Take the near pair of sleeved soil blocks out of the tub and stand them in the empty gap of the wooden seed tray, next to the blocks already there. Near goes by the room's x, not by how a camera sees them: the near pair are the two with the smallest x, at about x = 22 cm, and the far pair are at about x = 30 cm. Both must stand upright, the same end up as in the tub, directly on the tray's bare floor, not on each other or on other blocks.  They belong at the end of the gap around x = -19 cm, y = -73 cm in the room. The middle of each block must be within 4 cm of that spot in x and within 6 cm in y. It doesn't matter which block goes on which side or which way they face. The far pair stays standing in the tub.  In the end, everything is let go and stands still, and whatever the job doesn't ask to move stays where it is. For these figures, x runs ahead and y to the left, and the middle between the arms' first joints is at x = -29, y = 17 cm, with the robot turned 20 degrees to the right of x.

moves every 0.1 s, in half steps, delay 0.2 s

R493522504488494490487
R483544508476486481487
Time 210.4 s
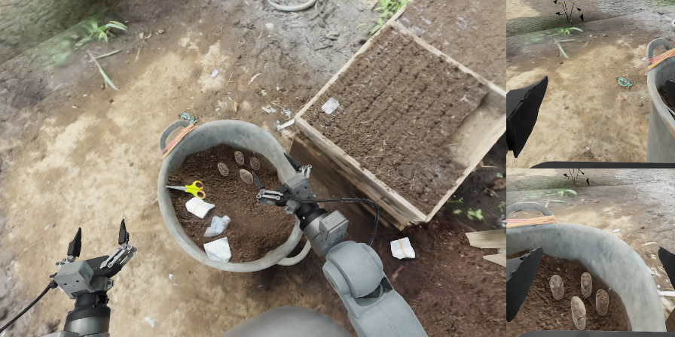C570 R514643305450527582586500552091e596638168 L419642266477525594597502523093e468639112

R480544513477482477478e540494594
R482548513477484477485e543486604
R484554514476484476480
R482556513476482476486
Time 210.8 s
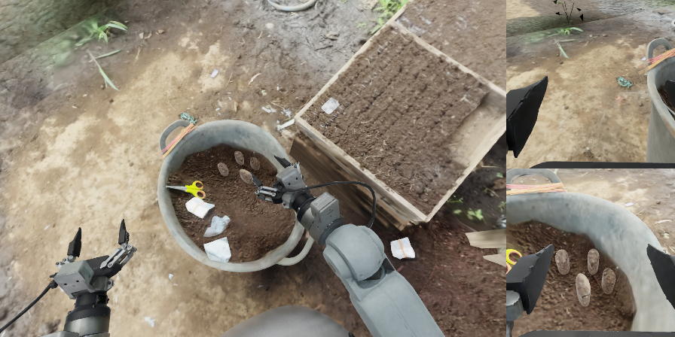C570 R510653306447549569579499561068e607631188 L419642266477525594597502523093e468639112

R494570515476482468483e608362705
R495572517476482468489e550370676
R494566515480484474488
R499554518485488479493
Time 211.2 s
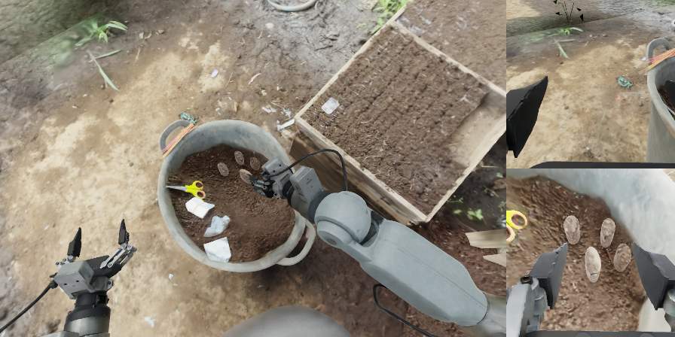C570 R506665307448568552571500571050e620616215 L419642266477525594597502523093e468639112

R499546510486492484500e487438575
R503524511494496490500
R503520511496496493500
R501524504493496494500e487476530
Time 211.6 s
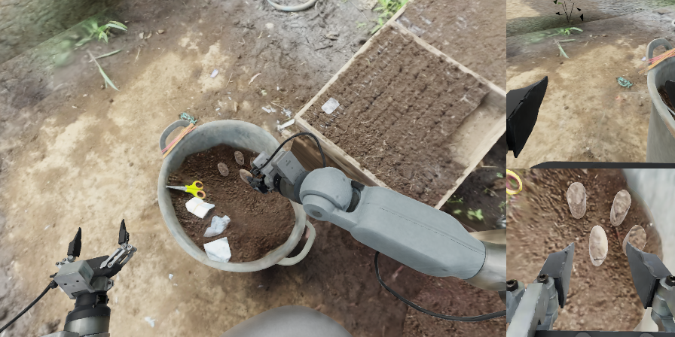C570 R505674309454578542566499575044e618602234 L419642266477525594597502523093e468639112

R498520506493496494500
R501518504495496495500
R498516506495498495500
R497516503495498495500e488474526
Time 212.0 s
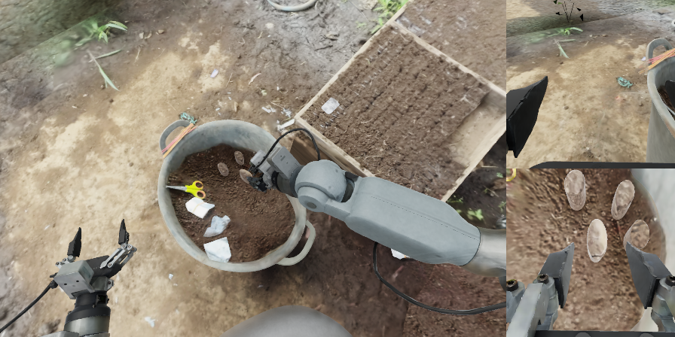C570 R505678310455581538564500577044e616598238 L419642266477525594597502523093e468639112

R498512506
R500514506497498497500
R499510502e492476521
R499500504e495476517
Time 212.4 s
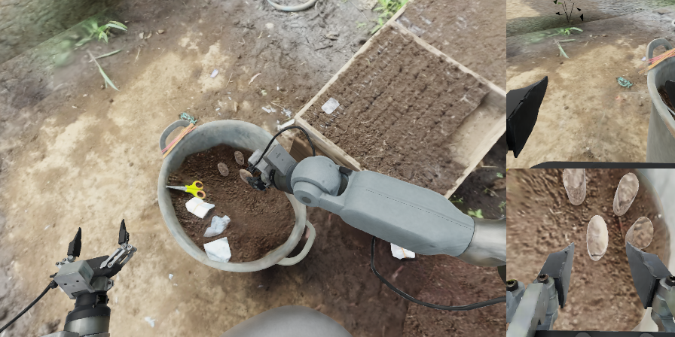C570 R504681309457584534562501578044e614595242 L419642266477525594597502523093e468639112

R505498505
R503500503
hold
hold
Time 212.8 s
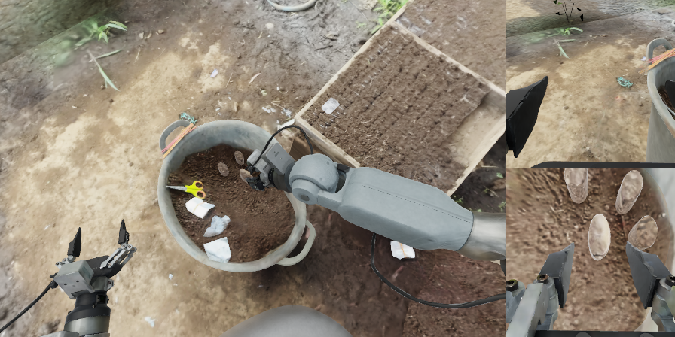C570 R504681310457584534562500578044e613593244 L419642266477525594597502523093e468639112

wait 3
R495522505
R488544511
R487554509
R490550506e471494521
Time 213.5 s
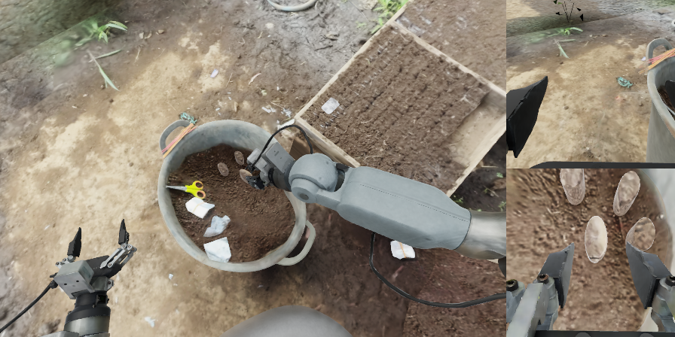C570 R503684312456583534562500578044e612593244 L419642266477525594597502523093e468639112

R493540504e474486524
R495528509
R494522507
R493518504
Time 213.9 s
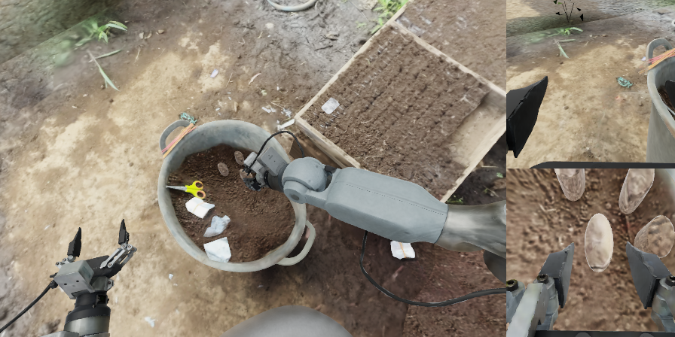C570 R501693313457584534562501578044e607593247 L419642266477525594597502523093e468639112

R493518502e484490514
R494518500e483486516
R497514503
R495512503
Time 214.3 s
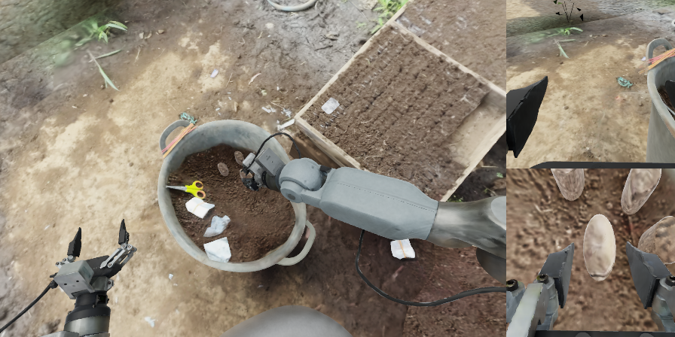C570 R500696314457584534562501578044e604593249 L419642266477525594597502523093e468639112

R496510501501500498460
R496506499501498498460e488488511
R497504497501498498469e493486510
R499502498501500498481
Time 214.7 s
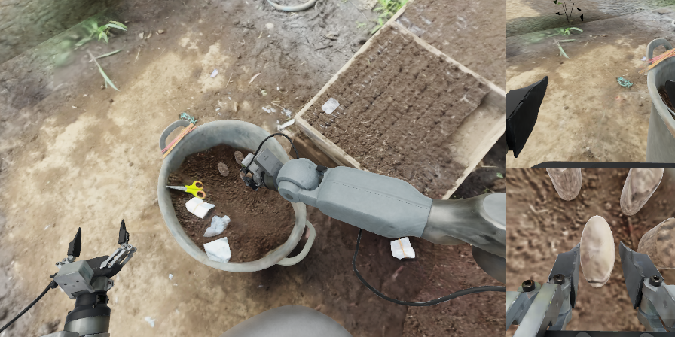C570 R500698314457584534562500578020e603592250 L419642266477525594597502523093e468639112

R499502498500500500481
R499502498500498500481
R499502498
hold
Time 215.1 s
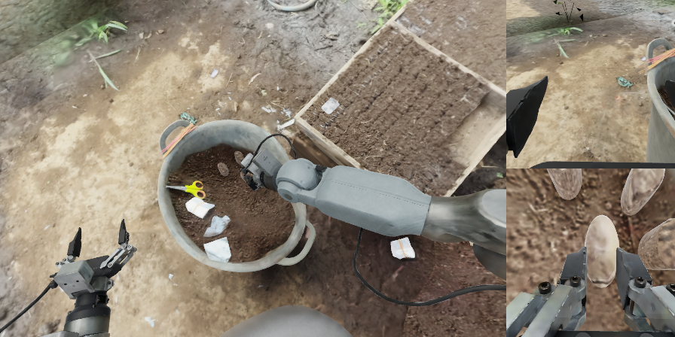C570 R499698314458584534562500578020e602591251 L419642266477525594597502523093e468639112

hold
R501480498
R501460498
R503426503502502501490
R507404506
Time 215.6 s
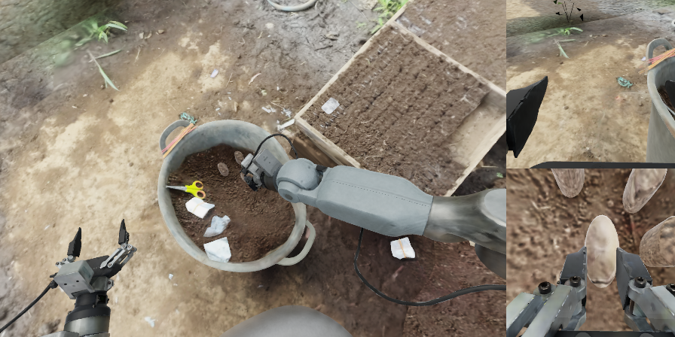C570 R501693314459585533562500578020e605588251 L419642266477525594597502523093e468639112

R528400510503508503490e547442497
R551408512503514503490e557440489
R566422508502514501490
R565428506502514501490
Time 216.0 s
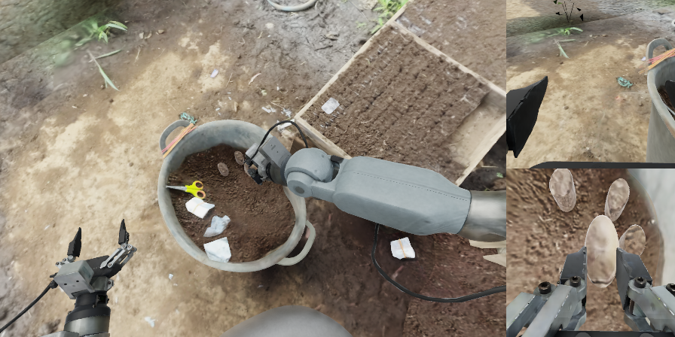C570 R509676316461584537568499573020e614580249 L419642266477525594597502523093e468639112

R564428510504514501490
R564426510503514503490
R564432510503514503490e548450470
R561434511504514501490e543450473
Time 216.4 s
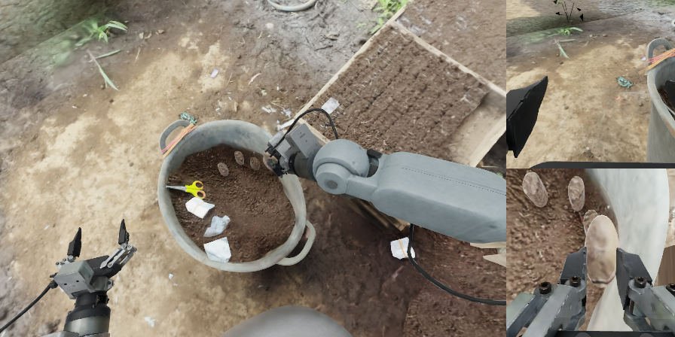C570 R522664317465584542575499566020e624572244 L419642266477525594597502523093e468639112

R560446509504514499490
R556454508504514501490
R557462506501514502490
R560462509504516501490
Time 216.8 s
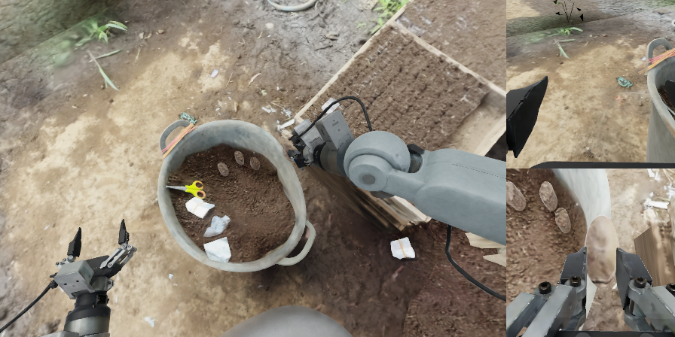C570 R537654319470583547583498556020e633565237 L419642266477525594597502523093e468639112

R564468510504518501490
R562474509504518501490
R566478510504518501490
R564482508504518501490
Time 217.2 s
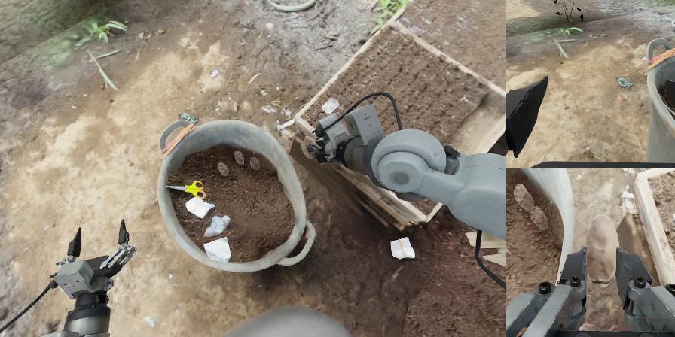C570 R550649320476582552589497545020e639562230 L419642266477525594597502523093e468639112

R568488509504520501490
R567494507502520501490
R569498505502520501490
R569498507504520501490
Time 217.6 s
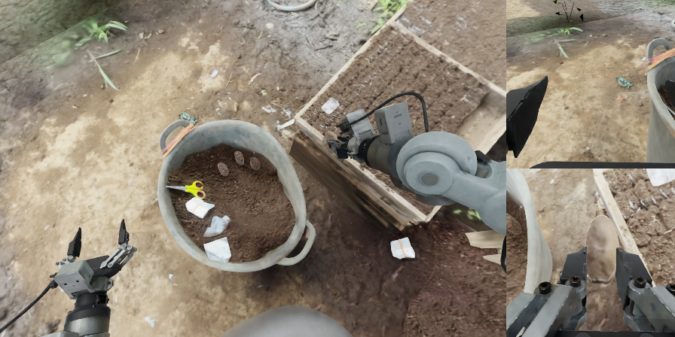C570 R563647322483581556594497533020e643560224 L419642266477525594597502523093e468639112

R571498506502520501490
R569500505502520501490
R571498508502522501490
R573500506502522501490
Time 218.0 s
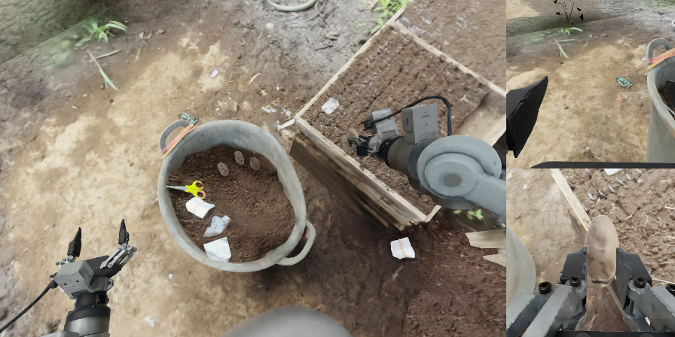C570 R577647323491580560598497519020e646558219 L419642266477525594597502523093e468639112

R574498509504520501490
R575500507502520499490
R575500507502522499490
R573500508502522501490
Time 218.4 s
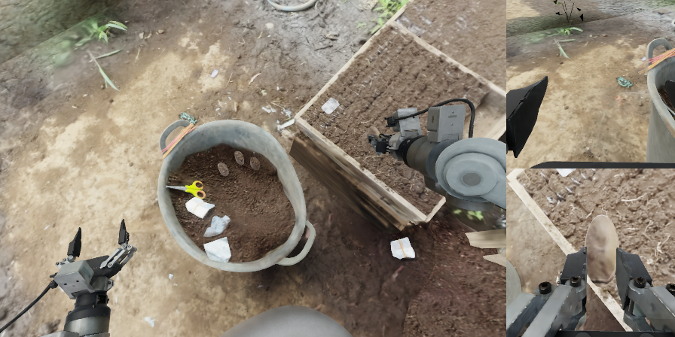C570 R592647325500579562600497504020e649557214 L419642266477525594597502523093e468639112

R575500507502522501490
R577498507502520501490
R575498507502520501490
R577498507502522499490
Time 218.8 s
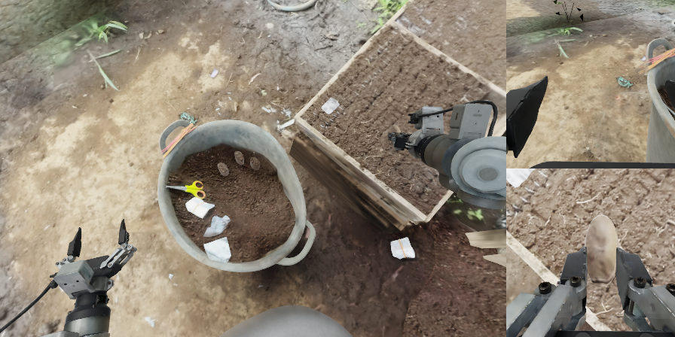C570 R608647326509578562599498487020e650556211 L419642266477525594597502523093e468639112

R575500507502522499490
R573500506502522501490
R575498507502522501490
R577498507504522499490
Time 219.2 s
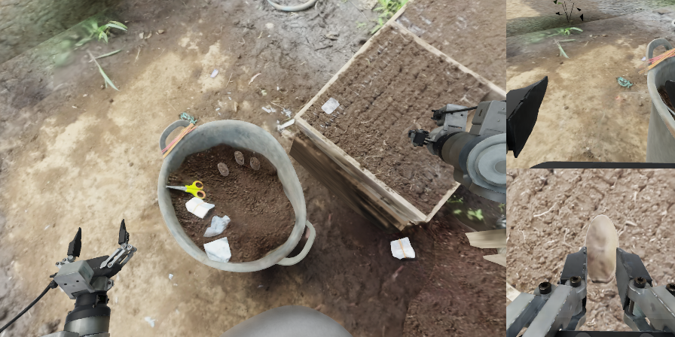C570 R622647328519577561596499472020e651555209 L419642266477525594597502523093e468639112

R577498507504522499490
R577500505502520501490
R577498507502520501490
R579498508502522499490
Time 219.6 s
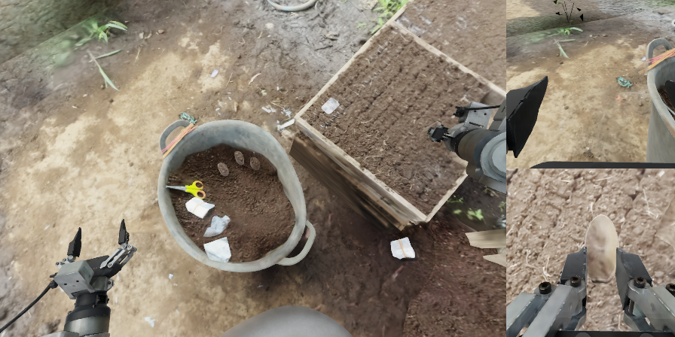C570 R635647329526576559592500460020e651555208 L419642266477525594597502523093e468639112

R577498507502522499490
R573498506502522501490
R573498506502522501490
R573498508504520499490
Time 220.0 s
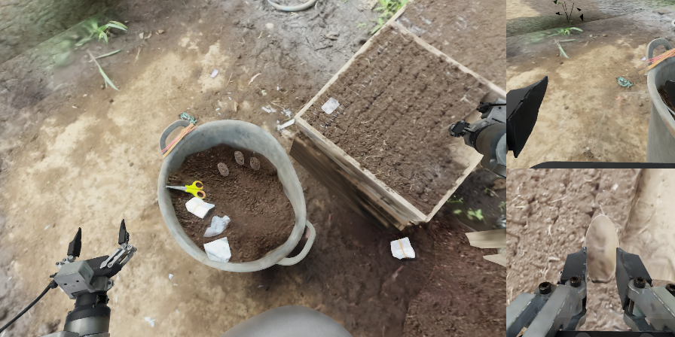C570 R652647330536575555583501445020e651555209 L419642266477525594597502523093e468639112

R574498509504520499490
R575500507502522501490
R572510510502520501490
R568518511502520499490
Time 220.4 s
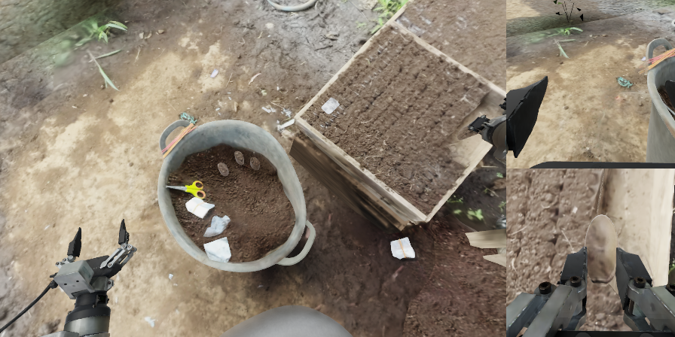C570 R664647331543575551575502434020e650556211 L419642266477525594597502523093e468639112

R556540508502516499490
R545552509502510501490
R529558506
R521550506
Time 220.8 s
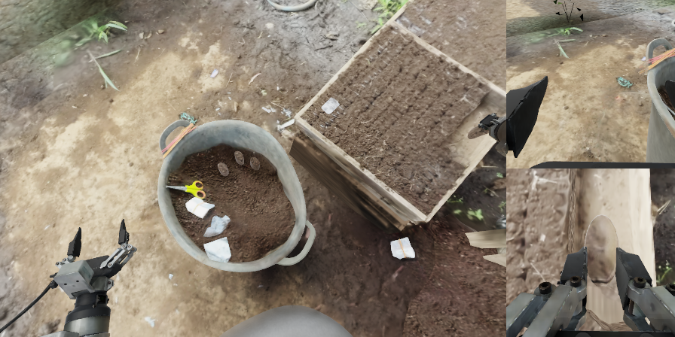C570 R676656334548574548568504427020e647558217 L419642266477525594597502523093e468639112

R509542505
R508522500
R506518502
R505520504
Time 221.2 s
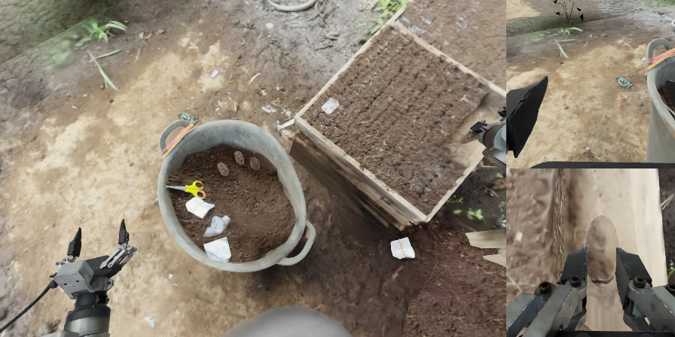C570 R677662334548574547568503426020e645561221 L419642266477525594597502523093e468639112

R503522503e494520507
R506516502e496518505
R503514503
R503512505
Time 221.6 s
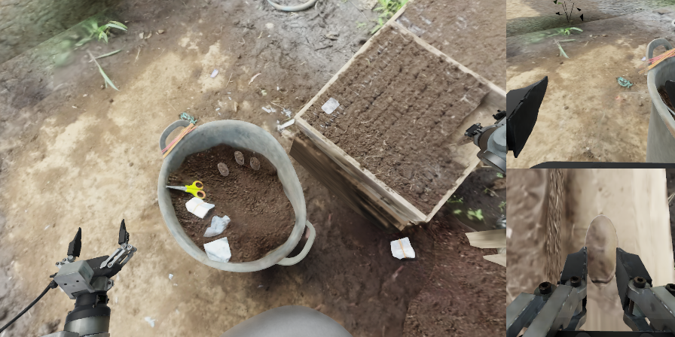C570 R678667335548574547567503426020e644563222 L419642266477525594597502523093e468639112

R501514502
R504514501
R504508501
hold
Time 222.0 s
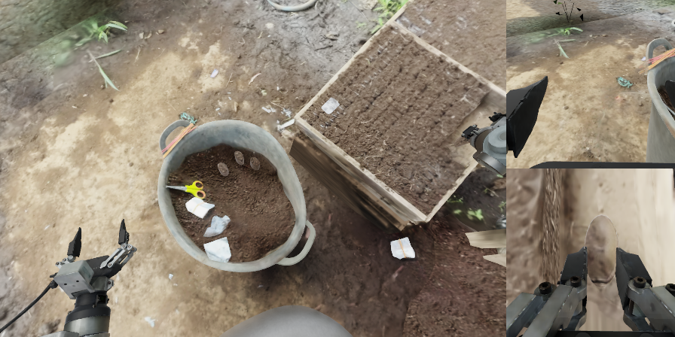C570 R678670335548574547567503426020e644564223 L419642266477525594597502523093e468639112

hold
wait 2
R500504500500502500490
R501510502
R499510502
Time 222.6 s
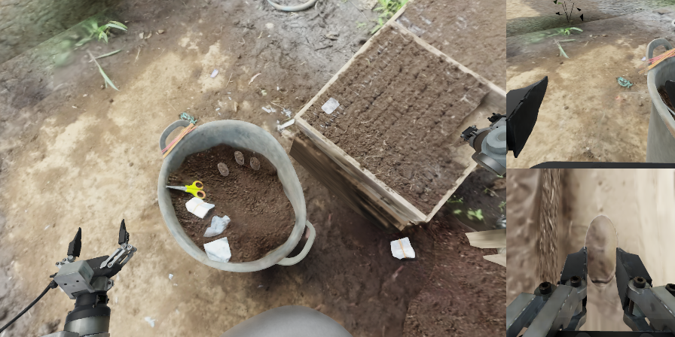C570 R678670335548574547567503426020e643565224 L419642266477525594597502523093e468639112

R502508501
R502508501
R502508501
R502508501
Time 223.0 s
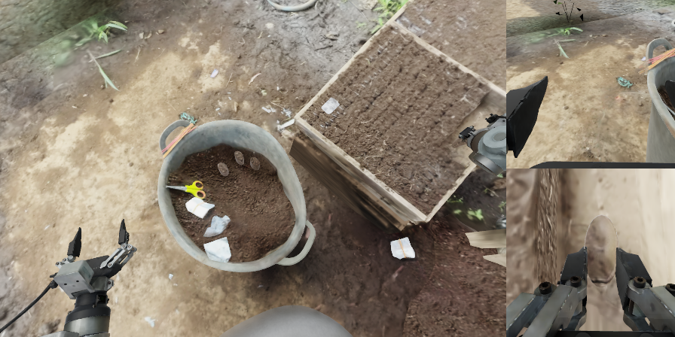C570 R679672336548574547567503426020e642566224 L419642266477525594597502523093e468639112

R500500500
R500500500
hold
hold
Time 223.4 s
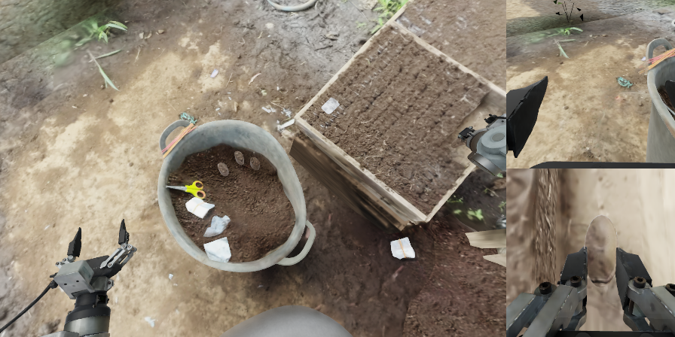C570 R679672336548574547567503426021e642566225 L419642266477525594597502523093e468639112

R500500500500500500519
R500500500500500500519
R500500500500500500516
R500500500500500500505
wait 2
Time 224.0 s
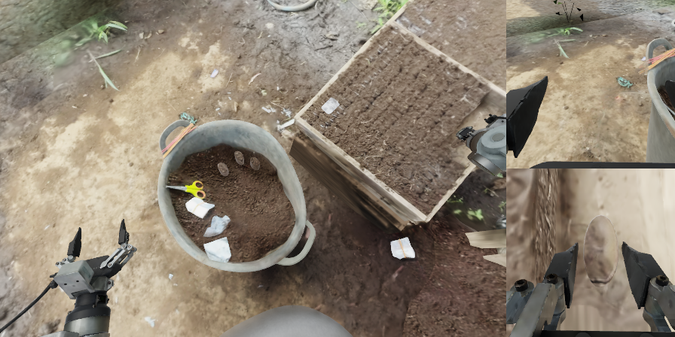C570 R679672336548574547567503426038e643565224 L419642266477525594597502523093e468639112

hold
R497478497
R492458491
R484428491
R476414489
R454408495499488502500
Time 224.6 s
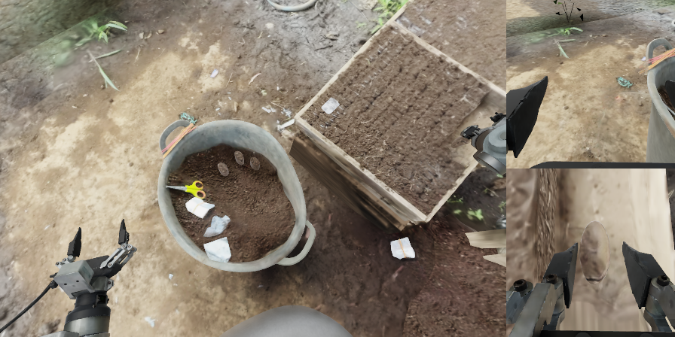C570 R678662333549574546566502425038e646562220 L419642266477525594597502523093e468639112

R434412498498480501500
R425432500498480501500
R425452500499480502500
R425472500498480501500
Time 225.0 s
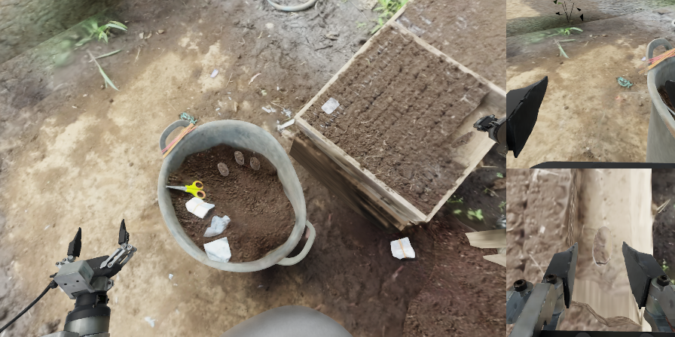C570 R667647332544575549575501433038e649556213 L419642266477525594597502523093e468639112

R426480498498482501500
R423490499498482501500
R424496497496482501500
R424500495496482501500
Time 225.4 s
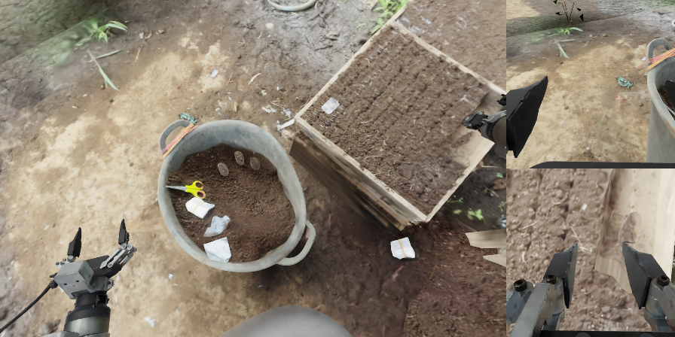C570 R652645331537577552583499443038e650555210 L419642266477525594597502523093e468639112

R421502498498482501500
R421506498498482499500
R421508498498482499500
R423510495496482501500
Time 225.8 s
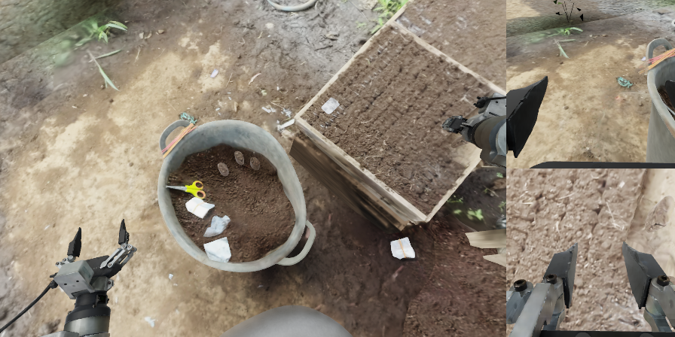C570 R638645330530578555589498454038e650556211 L419642266477525594597502523093e468639112

R425510493496482501500
R424508495498482501500
R423510495496482501500
R423510495496482501500
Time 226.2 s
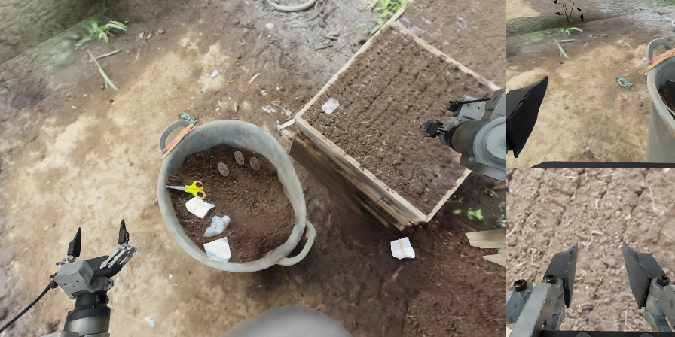C570 R623648329523580556594497465038e649557214 L419642266477525594597502523093e468639112

R422508497498482499500
R424506497498484499505
R423508495496484501505
R424508497496482501500
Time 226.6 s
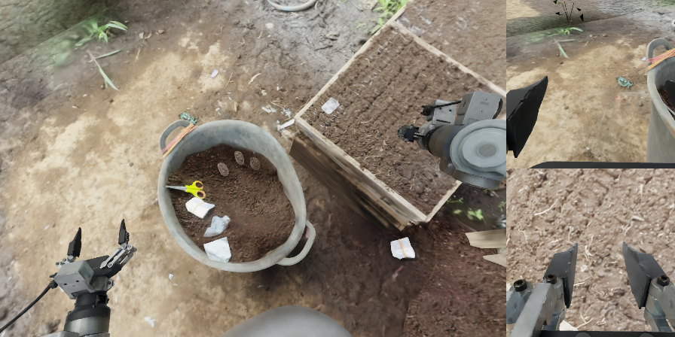C570 R608650328517581556597496477040e647559218 L419642266477525594597502523093e468639112

R424506497498482501500
R422506497498482501500e489524518
R423506495498482501500e486528519
R425512493496484501500
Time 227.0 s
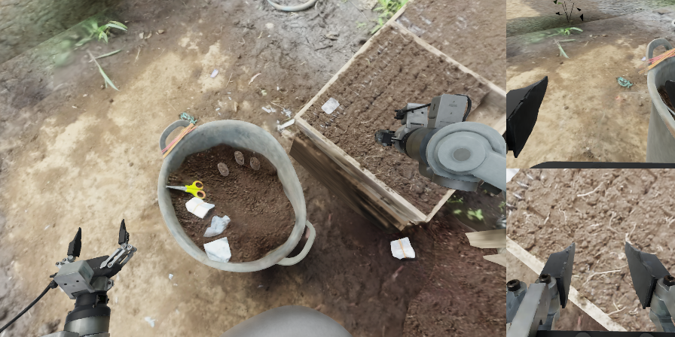C570 R593651328510583555599496489042e644562222 L419642266477525594597502523093e468639112

R427512494496484499500
R424508495498482501500
R424506495498482501500
R426506496498484501500
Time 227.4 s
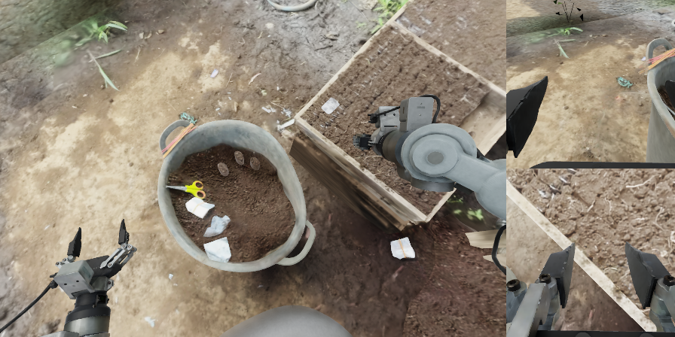C570 R581654326504584554600495500042e641566226 L419642266477525594597502523093e468639112

R424508495496484501500
R426508496496482499500
R428506498498484499500
R430506497498484501500
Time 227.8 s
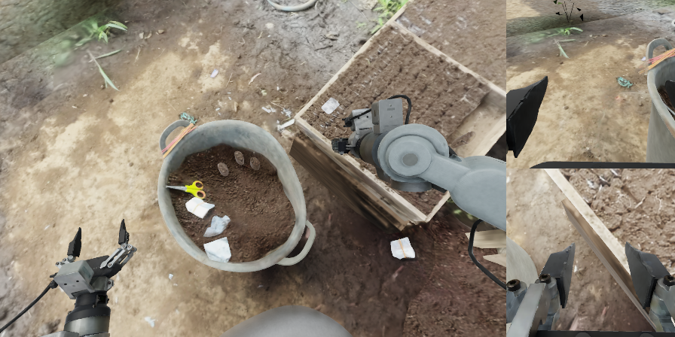C570 R563656325497586551599496514042e636570232 L419642266477525594597502523093e468639112

R430506497498484501500
R430508499498484501500
R426508498496482499500
R428508496496484499505e463498535
